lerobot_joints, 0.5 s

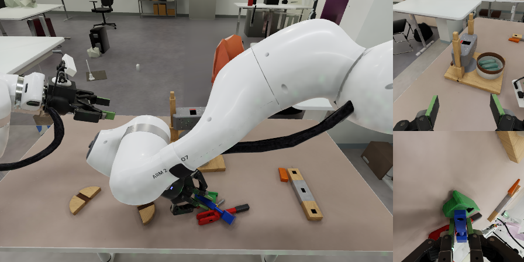R joints 27 35 44 -103 -39 79 51, 288 -46 30, 7 -74 -67, 58 -52 63, 16. L joints -67 -52 58 -158 -33 167 91, 472 239 220, 42 -80 -44, -89 -46 0, 81. Camera -78 -1 563, 79 -2 -61, -1 -100 3
{"right_j1.pos": 27.3, "right_j2.pos": 35.2, "right_j3.pos": 43.9, "right_j4.pos": -102.6, "right_j5.pos": -39.1, "right_j6.pos": 78.7, "right_j7.pos": 51.3, "right_grip.pos": 20, "left_j1.pos": -67.1, "left_j2.pos": -52.4, "left_j3.pos": 58.1, "left_j4.pos": -157.7, "left_j5.pos": -32.8, "left_j6.pos": 166.6, "left_j7.pos": 90.8, "left_grip.pos": 100}

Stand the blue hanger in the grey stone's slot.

{"right_j1.pos": 26.3, "right_j2.pos": 31.7, "right_j3.pos": 45.4, "right_j4.pos": -101.6, "right_j5.pos": -37.3, "right_j6.pos": 75.5, "right_j7.pos": 49.1, "right_grip.pos": 0, "left_j1.pos": -67.1, "left_j2.pos": -52.4, "left_j3.pos": 58.1, "left_j4.pos": -157.7, "left_j5.pos": -32.8, "left_j6.pos": 166.6, "left_j7.pos": 90.8, "left_grip.pos": 100}
